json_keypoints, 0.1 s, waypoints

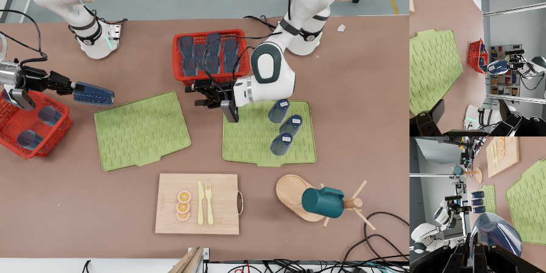R 439 -389 322, 7 95 -32, -7 -31 -95, 8. L 447 -15 271, -6 -95 -30, -6 -29 95, 90. Camera 891 64 1040, -35 -3 -93, 0 100 -3
{"right": {"points": [430.8, -502.3, 360.5, 440.0, -384.5, 335.6, 438.0, -393.2, 309.1]}, "left": {"points": [454.5, 99.1, 306.3, 444.3, -31.3, 323.2, 450.4, 0.7, 218.6]}}

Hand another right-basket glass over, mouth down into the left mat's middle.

{"right": {"points": [449.8, -466.3, 341.5, 451.0, -346.1, 334.0, 450.4, -349.0, 314.2]}, "left": {"points": [452.5, 55.8, 299.7, 448.2, -70.4, 338.1, 451.9, -55.9, 229.5]}}
